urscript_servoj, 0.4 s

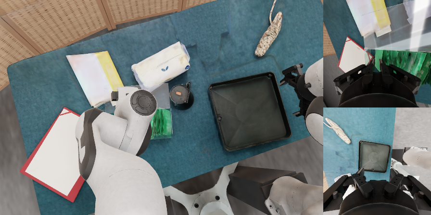R joints 0 -40 0 -154 1 112 44, 325 -247 309, -2 1 -100, -100 0 2, 85. L joints -32 5 29 -147 37 150 -67, 451 262 103, 8 33 -94, -23 -91 -34, 15. Camera 284 155 1022, 19 -6 -98, -32 -95 0
servoj([-0.0087, -0.7043, 0.0023, -2.6808, 0.0182, 1.9534, 0.7703]) # right
rq_move(0) # right
servoj([-0.5638, 0.0900, 0.5094, -2.5739, 0.6450, 2.6251, -1.1713]) # left
rq_move(209) # left

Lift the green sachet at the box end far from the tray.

servoj([0.2061, -0.6309, -0.0116, -2.7748, 0.1040, 2.2225, 0.4818]) # right
rq_move(164) # right
